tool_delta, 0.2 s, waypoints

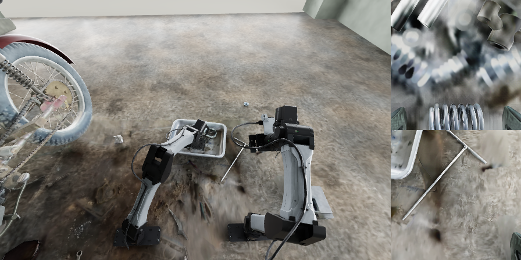R 276 582 386, -2 89 46, 100 -1 6, 98. L -6 868 563, 4 95 32, 98 2 -19, 73. Camera 892, 0 78 62, 100 1 0

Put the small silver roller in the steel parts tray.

R500500500500500500500 L527499447499508500501
